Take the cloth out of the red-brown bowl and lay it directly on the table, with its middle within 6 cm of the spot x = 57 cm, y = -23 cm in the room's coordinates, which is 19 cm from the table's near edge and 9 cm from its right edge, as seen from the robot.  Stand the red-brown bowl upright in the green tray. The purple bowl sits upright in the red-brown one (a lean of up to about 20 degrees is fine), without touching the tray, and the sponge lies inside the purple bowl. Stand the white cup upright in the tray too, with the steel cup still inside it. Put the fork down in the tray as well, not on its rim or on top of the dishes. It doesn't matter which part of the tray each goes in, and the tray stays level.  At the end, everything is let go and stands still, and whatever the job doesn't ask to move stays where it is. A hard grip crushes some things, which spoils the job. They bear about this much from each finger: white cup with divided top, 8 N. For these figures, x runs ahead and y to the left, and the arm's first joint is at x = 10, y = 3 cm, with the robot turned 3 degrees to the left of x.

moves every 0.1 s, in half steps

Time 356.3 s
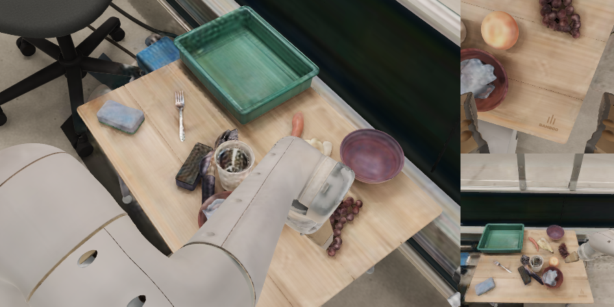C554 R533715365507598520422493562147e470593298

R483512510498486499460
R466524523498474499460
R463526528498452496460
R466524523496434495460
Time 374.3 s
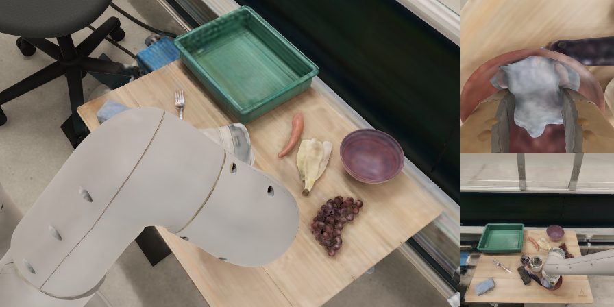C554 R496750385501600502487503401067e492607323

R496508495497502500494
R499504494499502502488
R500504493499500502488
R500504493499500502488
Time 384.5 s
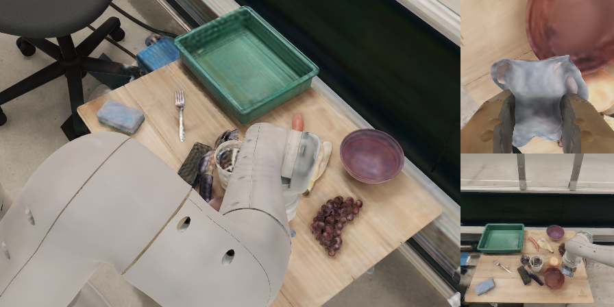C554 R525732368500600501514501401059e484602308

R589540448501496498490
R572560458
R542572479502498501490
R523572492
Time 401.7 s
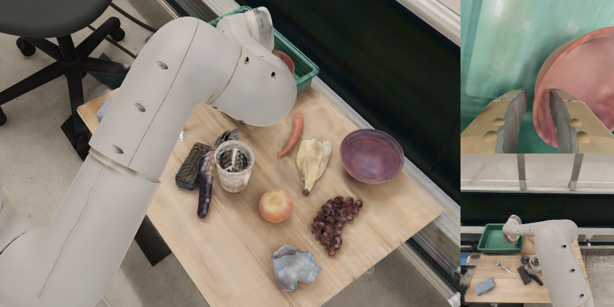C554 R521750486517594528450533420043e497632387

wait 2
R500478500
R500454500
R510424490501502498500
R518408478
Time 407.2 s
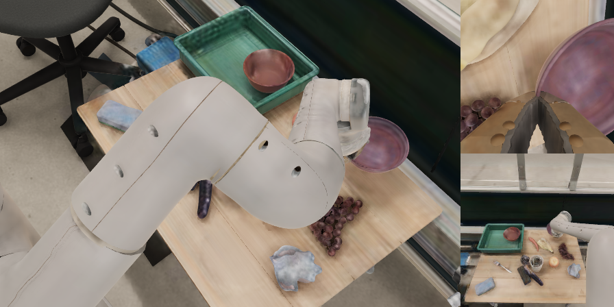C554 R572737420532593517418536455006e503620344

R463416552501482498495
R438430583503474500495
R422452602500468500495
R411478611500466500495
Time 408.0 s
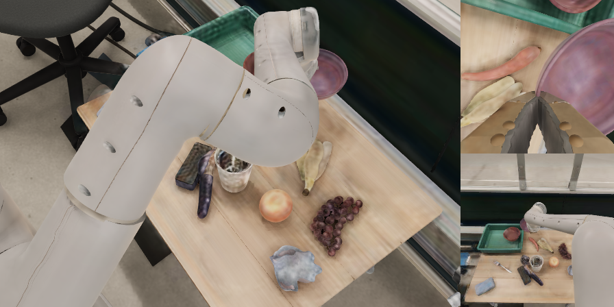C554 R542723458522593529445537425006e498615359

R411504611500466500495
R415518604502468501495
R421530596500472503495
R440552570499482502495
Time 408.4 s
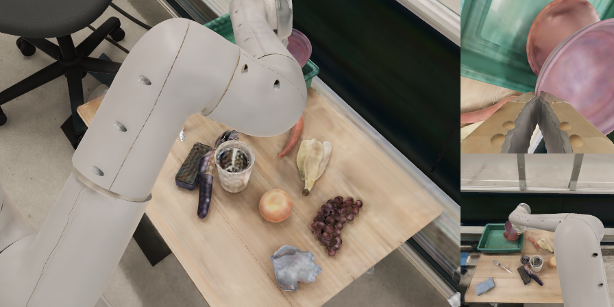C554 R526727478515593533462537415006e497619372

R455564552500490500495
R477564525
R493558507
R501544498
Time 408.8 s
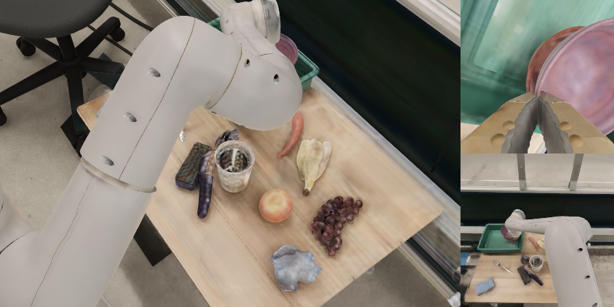C554 R522737483514593534465537414006e497625379

R500532497
R500516500500500500537
R501510498500500500537
R501506498500500500527
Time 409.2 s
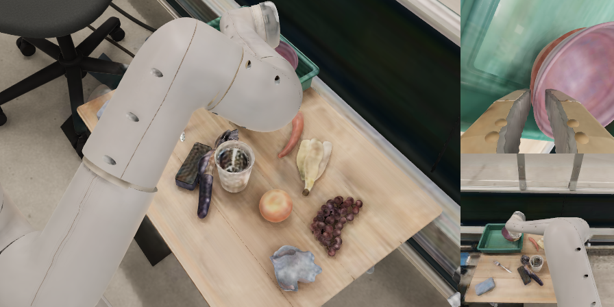C554 R522740483514593534465537414037e498626379

R501506498500500500508
R501506498
R501506498
R501506498
R501506498
R501504498
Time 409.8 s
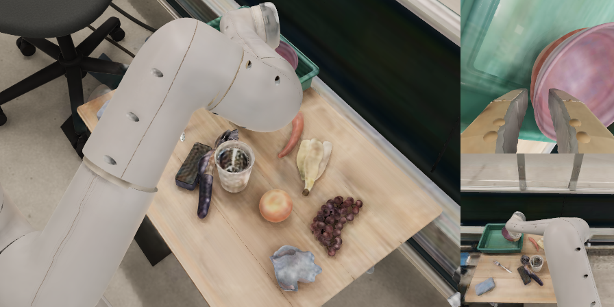C554 R522740483514593534465537414041e498626379

hold
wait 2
R500476500
R500448500
R472424497497500500540
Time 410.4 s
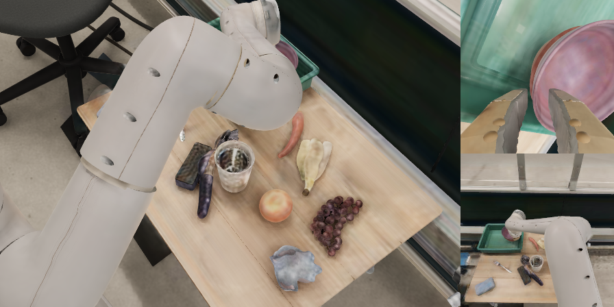C554 R521735482514593533465536414048e497623378

R443416494497500500540
R398446488495498504540
R369478480489498505521
R357502476485498507508
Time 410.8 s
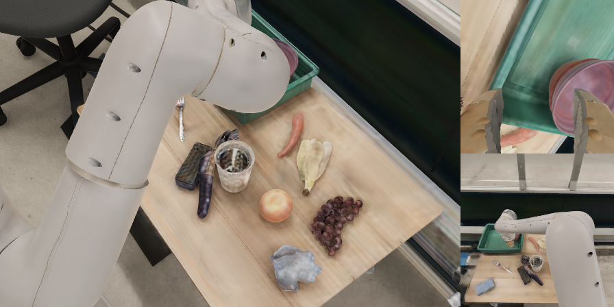C554 R501728478511596527462529412095e491614377

R358506479485496507500
R359510477485498507500
R359512477485498507500
R357512476485496507500
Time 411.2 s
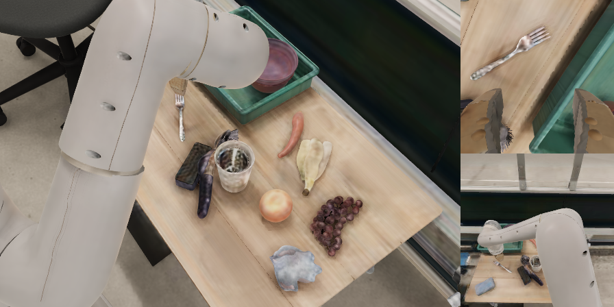C554 R473731472507599516461517410095e486612384

R357512476485496507500
R357514476485498507500
R359518477484498506500
R369526477486496505500
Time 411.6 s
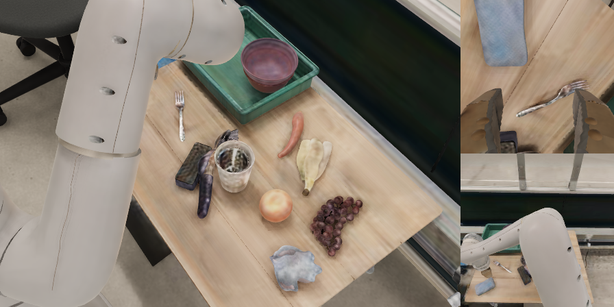C554 R445735467502600505460506408095e480612393

R378536478488496506500
R414544483492498504500
R447546489
R476528492
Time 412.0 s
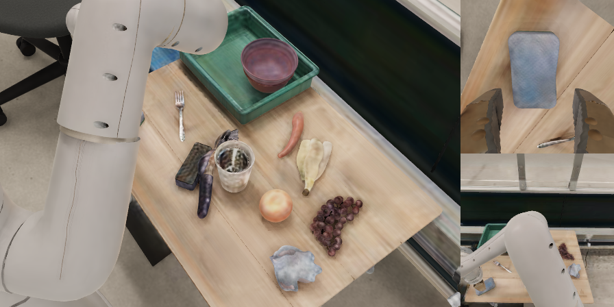C554 R430743464500600501461501408095e476616402

R490508497
R496498502
R496498502
R494498501
R494498501
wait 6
R500524500
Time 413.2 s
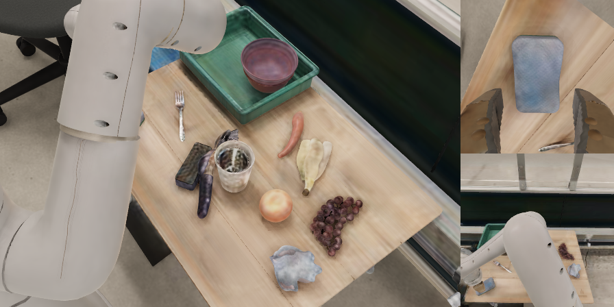C554 R429744464500600501461501408095e475617404

R500548500
R502560497
R504558495
R502544497
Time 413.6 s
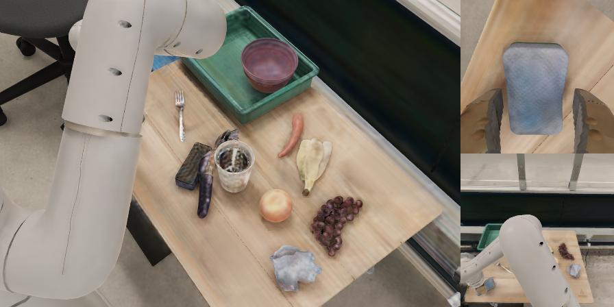C554 R429754465500600501461501408095e475622408

R502532497
R504516498500500500460
R504508498500500500460
R504504498500500500460
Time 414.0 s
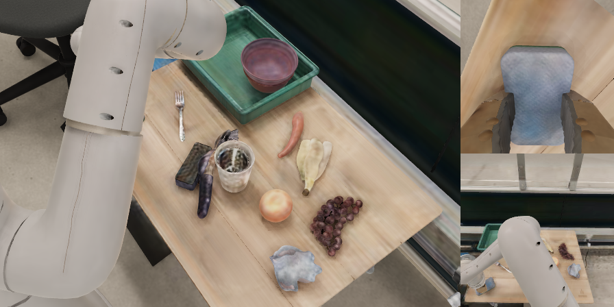C554 R429757465500600501461501408064e475624409

R504504498500500500460
R504504498500500500460
R504504498498500499460
R504502498
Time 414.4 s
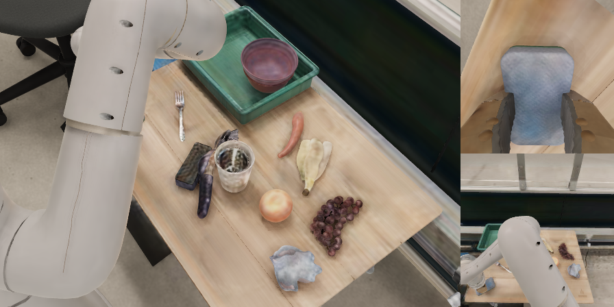C554 R429757464500600501461501408064e475624409

R504502498
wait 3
R503492500
R501484498
R502472501
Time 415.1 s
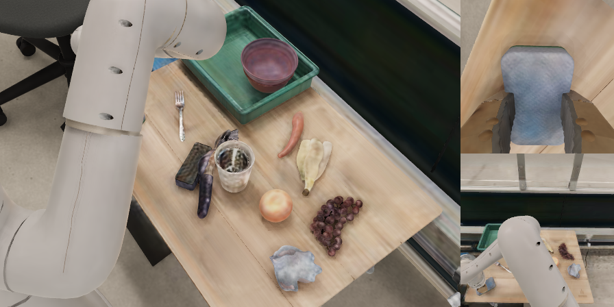C554 R429756464500600500461500408064e475623409

R500464503
R500476503
R498488503
R499496502
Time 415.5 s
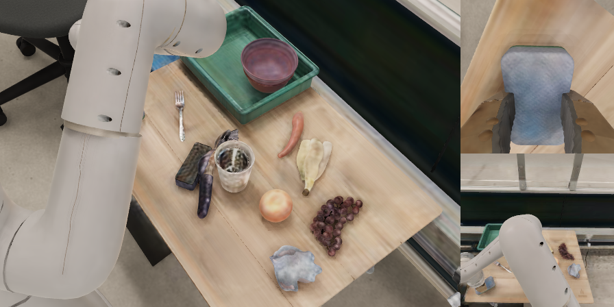C554 R429753464500600500461500408064e475621407

R499496502
R499496502
R499496502
R499496502
R499496502
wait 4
R503476500
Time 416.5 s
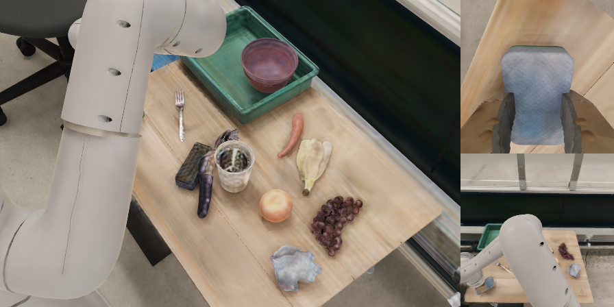C554 R429751464500600500462500408064e475620406

R506452502
R531428515
R554418521503504500490
R590428533503508500490
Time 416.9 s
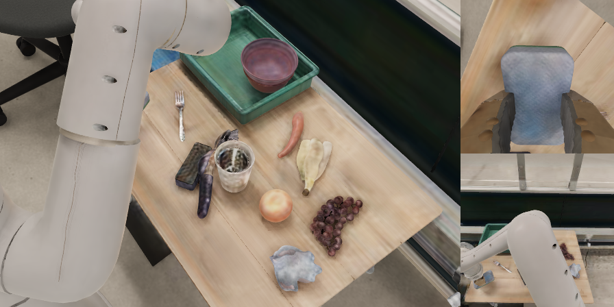C554 R436737467500600500461500408064e477615400

R617446540501508498490
R630468542500510500490
R630482542500508500490
R631492540500508500490
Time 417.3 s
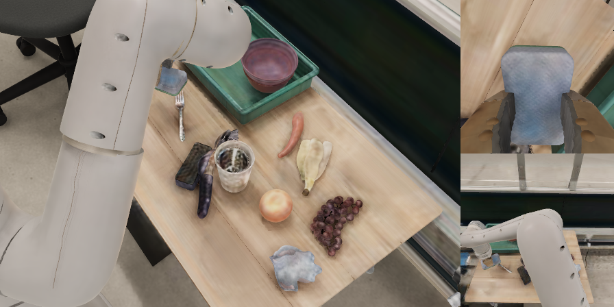C554 R462730476500600501458501409064e482615395

R630492539500510500490
R631492540498510499490
R631494540498508499490
R628496541500508500490
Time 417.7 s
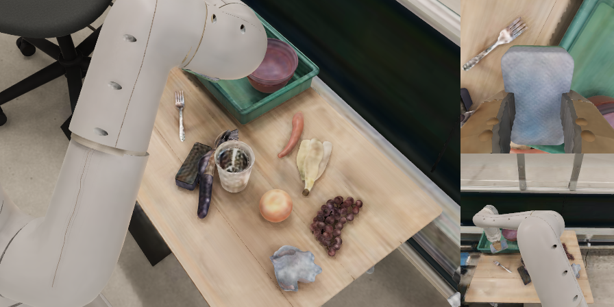C554 R488726484500600501453501412064e486622397

R628496541500510500490
R630498542498510499490
R627500542498508499490
R615514539
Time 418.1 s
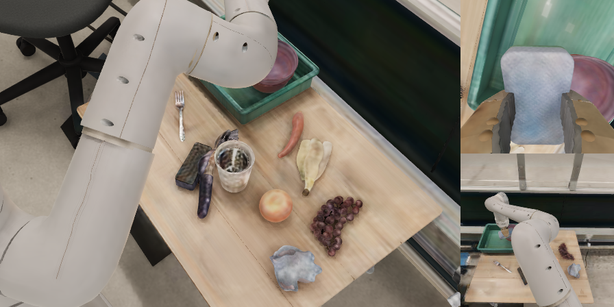C554 R515724493500600501449501414064e488635405

R609526537501506498490
R573552525
R544572514
R516570504e493548527
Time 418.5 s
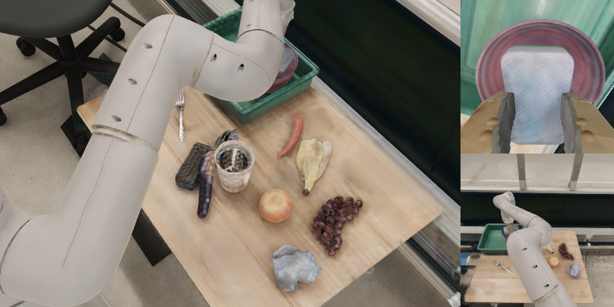C554 R528733497500600502447502415064e488651412

R504560501e493524517
R502540497
R500532497
R500518500497500500517
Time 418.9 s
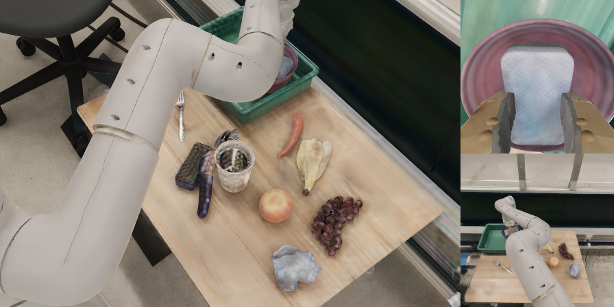C554 R528740497500600502447501415064e488653414

R500512500498500499517
R500508500498498499514
hold
hold
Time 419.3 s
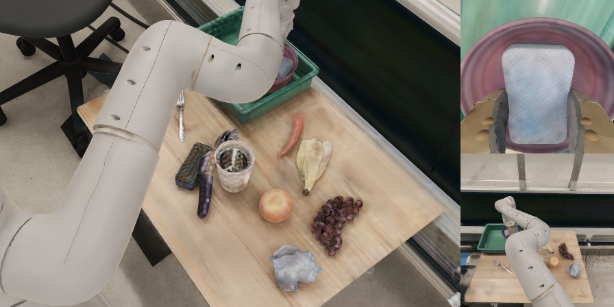C554 R529740497500600501447501415079e488654415

R498504499
hold
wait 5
R500476500
R500448500
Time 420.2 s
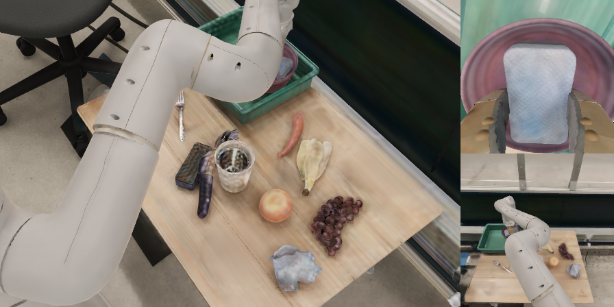C554 R528739497500600500447500415079e488652414

R469430485501512498460
R437428467503522500460
R404450448502534501471
R388480437502548501490e490374429
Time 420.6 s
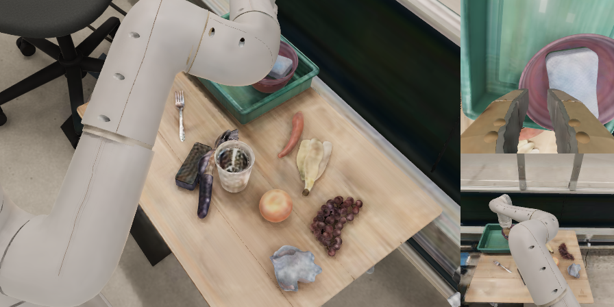C554 R514730489501600500429501429038e487631404

R376504433502550501500e484394437
R380510431500550500500
R379516432500550500500
R379520432500550500500
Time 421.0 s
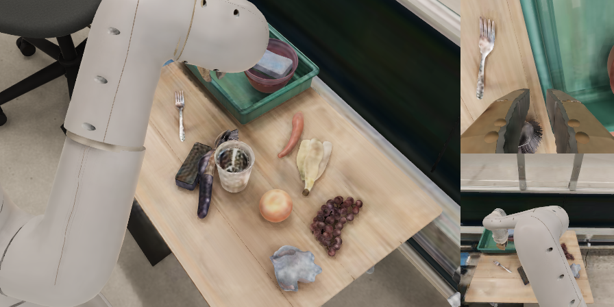C554 R489734475501600500407501464037e483615394

R387528438500544500500
R395534444500538500500
R426540462500520500500
R455544477500504500500
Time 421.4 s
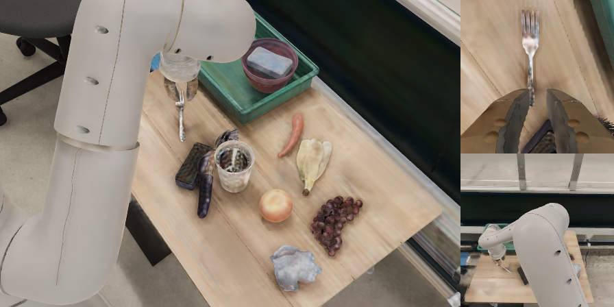C554 R471741465501600500401501486037e480609392

R480528490
R491510496
R496500502
R496500502
R496500502
R496500502
R496500502
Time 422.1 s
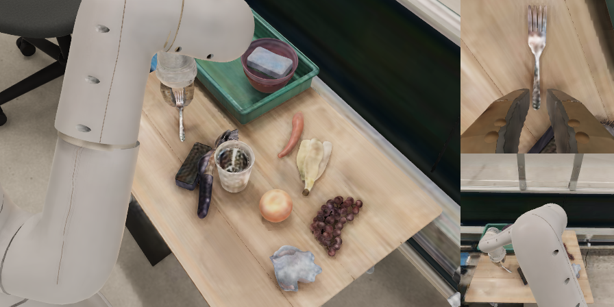C554 R469744464501600500401501486037e480610394

hold
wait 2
R499526502
R499552502
R501562496
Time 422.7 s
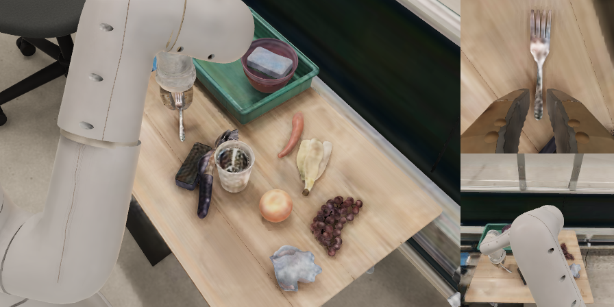C554 R468750465501600501401501486037e480613396

R504560495
R504546495
R502534497
R504516498500500500463
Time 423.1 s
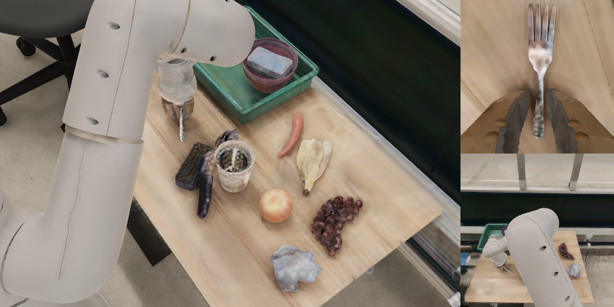C554 R468758465500600500401501486029e481618400

R504508498500500500463
R506502499500502500479
R504502498500502500492
R504502498500500500492
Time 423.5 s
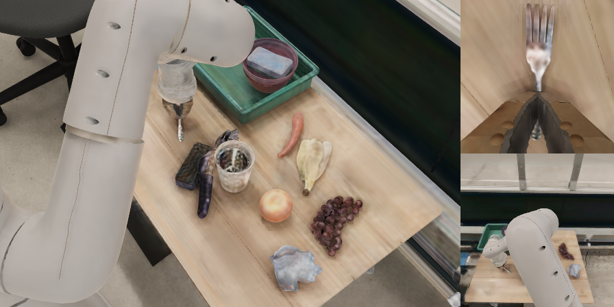C554 R468759465500600501401500486009e481618400

R504502498500500500492
R504502498
R504502498
R504502498
R504502498
R504502498
R504502498
hold
R501494498
R501488498
R501474498
R502464501
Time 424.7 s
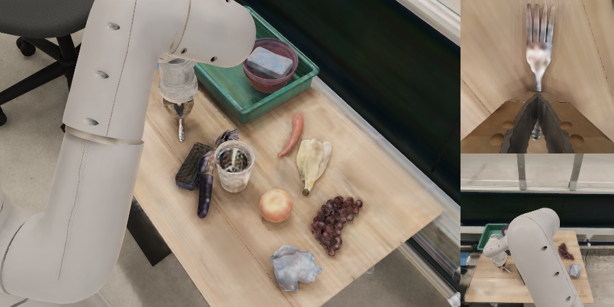C554 R469757464500600500401500486009e481617399

R499472504
R495486506
R495494504
R495494504
R495494504
R495494504
R495494504
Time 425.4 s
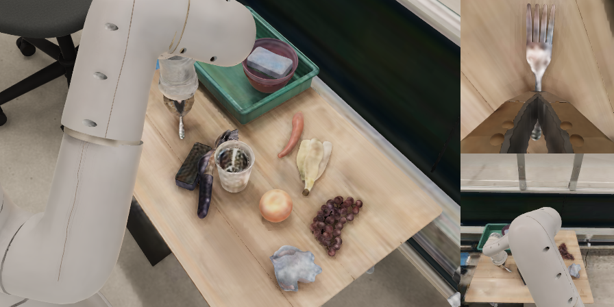C554 R469755464500600500401500486009e481616398

R495494504
R498496503
hold
hold
R500472503
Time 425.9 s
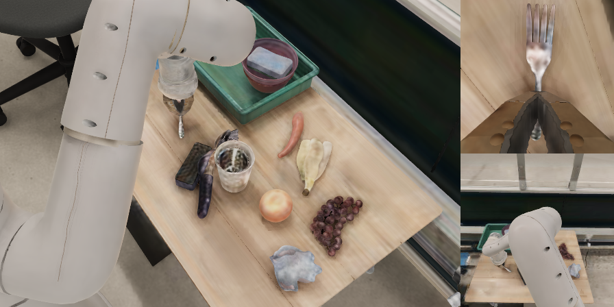C554 R469754464500600500401500486009e481615398

R501446506
R517420534501492498492
R532408555501486498492
R552424589503484500492
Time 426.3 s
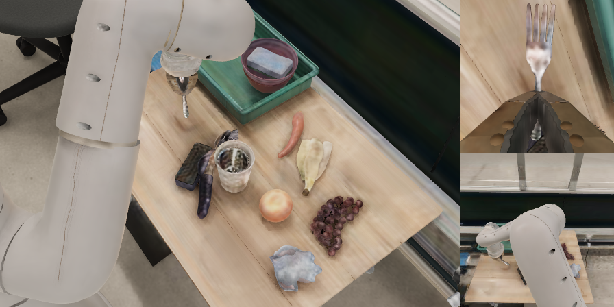C554 R474738472501600500402501478009e480612396

R564444610503480500492
R568480618500480500492
R570502619500480500492
R561542603500482500492
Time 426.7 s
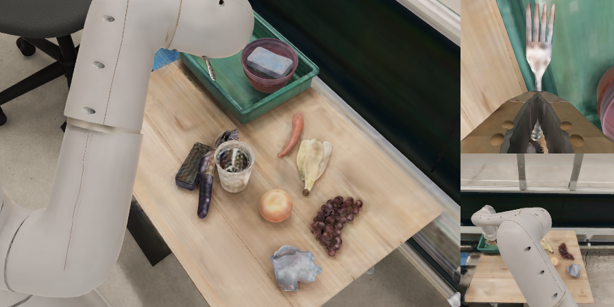C554 R488733496500600501407501463009e479624408

R552572589500484500492
R531592552498488499492
R514596525498492499492
R506578509
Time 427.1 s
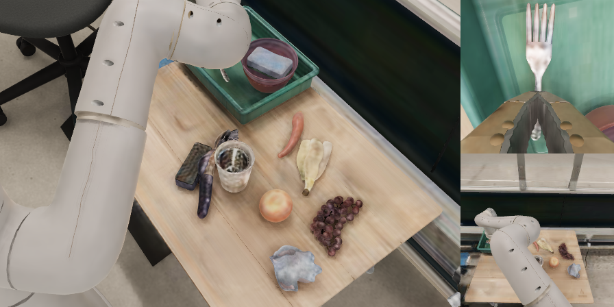C554 R493749505500600501411501455009e478640420

R503564502
R502542501
R503530500
R503516502500500500518
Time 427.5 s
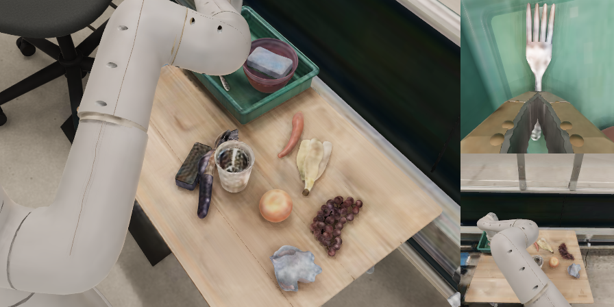C554 R494757506500600500411500455011e478645421

R502508501500500500518
R502502501500500500513
hold
hold
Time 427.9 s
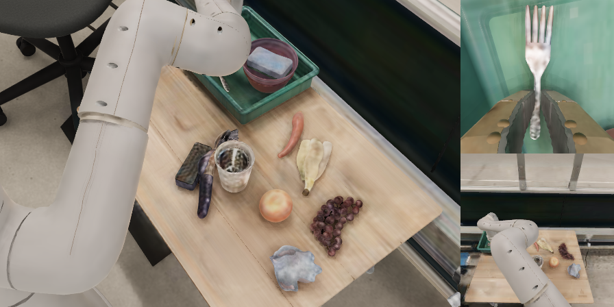C554 R494757506500600501411500455025e478645421

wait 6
R500476500
R500452500
R501420488503498500511
R501402474502494497511
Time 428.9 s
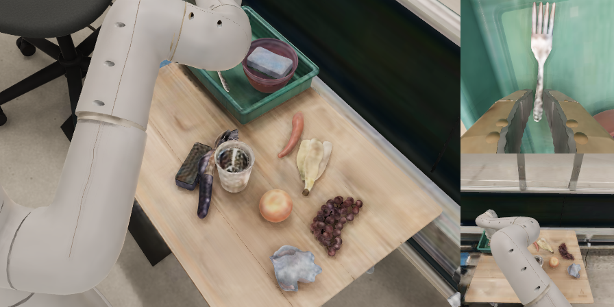C554 R493747504501600500411501454033e478638417

R508404437505488496505
R508416407506482495500
R514438382506482495500
R509454378509480494500
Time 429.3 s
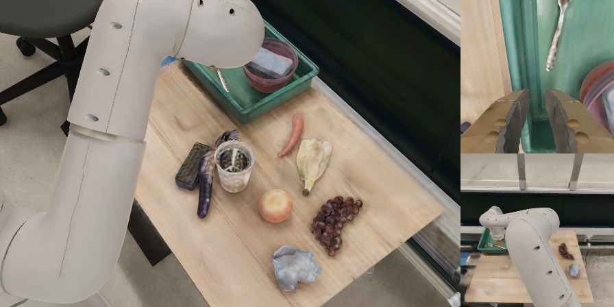C554 R495734484504600504418506443035e483619399

R510468369507478493500
R510472369507478493500
R510476369506480495500
R510476369506480495500
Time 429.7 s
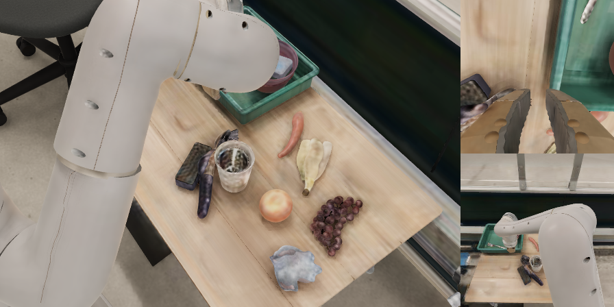C554 R497730458507599509429512431035e486605374

R510476369507480493500
R510476369507480493500
R510478369506480492500
R511480368506480492500
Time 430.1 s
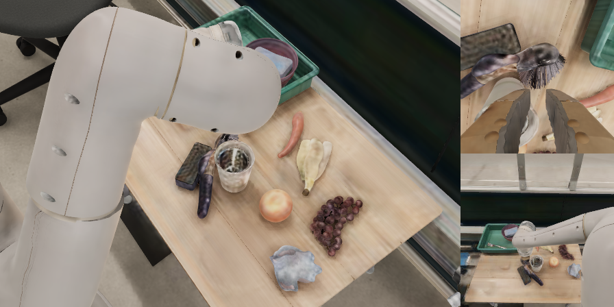C554 R498726431510598515442518421035e484596350

R509484378506484495500
R510490387505490496500
R506502416502494497500
R504512439
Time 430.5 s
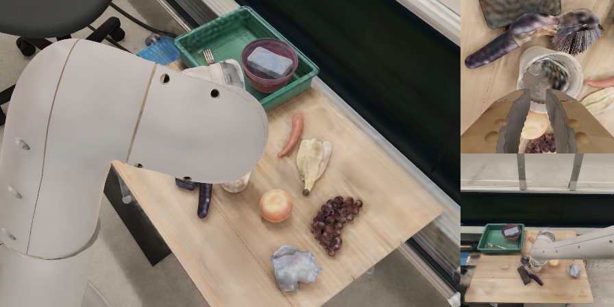C554 R500726411511598518448521417035e479590333

R500510473
R500502490
hold
hold
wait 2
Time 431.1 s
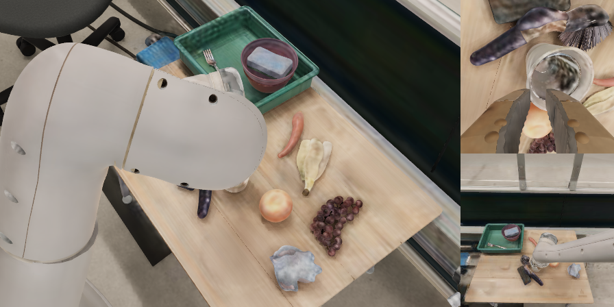C554 R500727409511598518448521417035e478590332

hold
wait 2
R500524500
R500548500
R498560496499500502495
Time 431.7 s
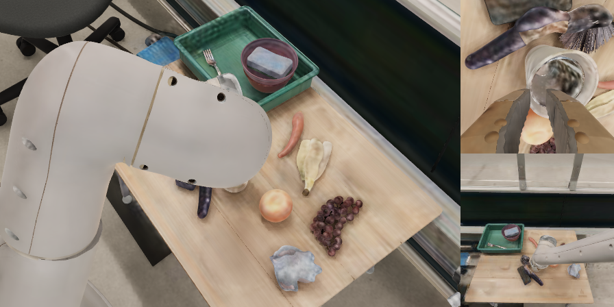C554 R500732409512597519448523417035e480592334

R498558496499500502495
R498546496497500500495
R498536496497500500495
R498518499499500502495
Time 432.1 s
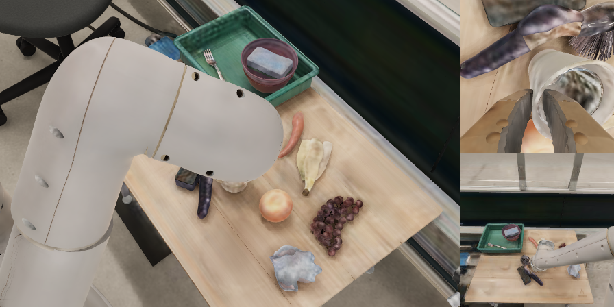C554 R500740409512597519448522417028e484596339

R500508497499500502495
R501504498500500500495
R503504500500500500495
R501502498499500502495
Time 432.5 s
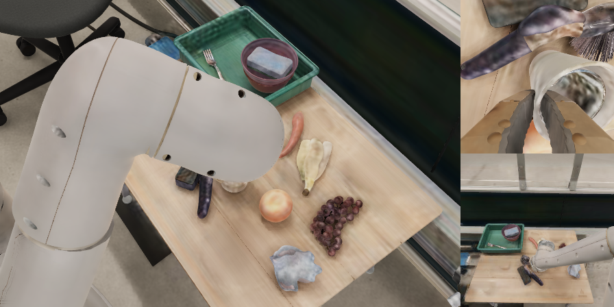C554 R500740409511598519448522417021e485596339

R501502498499500502495
R503502500500500500495
R501502498500500500495
R501504498500502500495
